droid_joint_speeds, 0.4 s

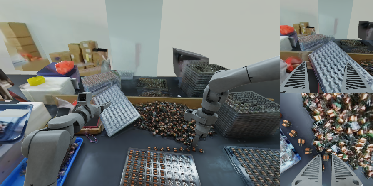R joints 44 -51 -141 -104 86 -56 10, 304 -302 21, 0 -1 -100, 77 -64 1, 29. L joints 83 2 -7 -146 -3 63 -5, 447 268 203, 94 0 -34, 0 -100 0, 119. Base. Camera -119 25 600, 87 0 -50, 0 -100 1

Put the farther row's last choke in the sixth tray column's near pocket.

[-0.01, -0.01, 0.01, 0.00, 0.02, 0.01, -0.02, 0.88, 0.00, 0.00, 0.00, 0.00, 0.00, 0.00, 0.00, 0.01, 0.000, 0.000, 0.000]
